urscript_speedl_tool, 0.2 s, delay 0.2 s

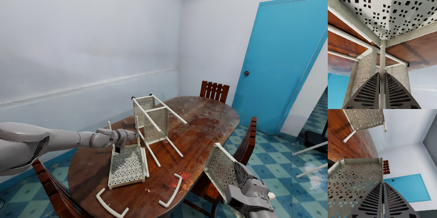R 331 481 411, 16 12 98, 22 -97 8, 2. L -186 597 767, 30 53 79, -94 4 34, 13. Base. Camera 729, 1 45 89, 100 -1 0

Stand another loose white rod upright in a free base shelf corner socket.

speedl(in_tool([0.000, 0.000, 0.000, 0.00, 0.00, 0.00]), a=5) # right
rq_move(255) # right
speedl(in_tool([0.002, -0.005, -0.001, 0.00, 0.00, 0.00]), a=5) # left
rq_move(255) # left
set_base([0.000, 0.000, 0.00])
